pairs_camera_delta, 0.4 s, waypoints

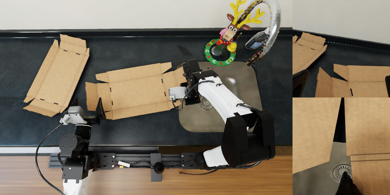R 198 2 772, 2 26 96, -15 -95 26, 0. L -235 16 633, 3 -94 34, 100 1 -8, 96. Camera 780, -1 -26 -96

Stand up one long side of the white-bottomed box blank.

R: position x=+4 y=-50 z=+11 rotation rx=+0.3 ry=-2.7 rz=-8.3 | L: position x=+0 y=+0 z=+0
